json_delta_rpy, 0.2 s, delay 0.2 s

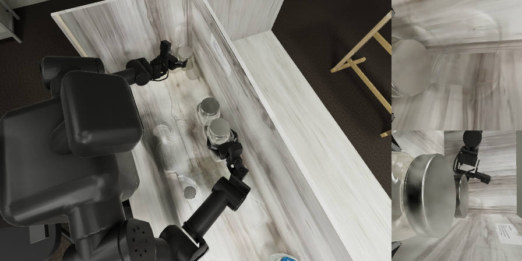R 403 47 179, 0 99 -17, 100 0 -1, 98. L 404 574 122, 80 49 -35, 53 -85 0, 106. Camera 196 -210 1009, 13 34 -93, 93 -36 0

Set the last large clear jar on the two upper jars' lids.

{"right": {"position": {"x": 0.3, "y": 0.0, "z": -0.1}}, "left": {"position": {"x": 9.9, "y": 5.8, "z": -3.9}, "grip": 1.00}}
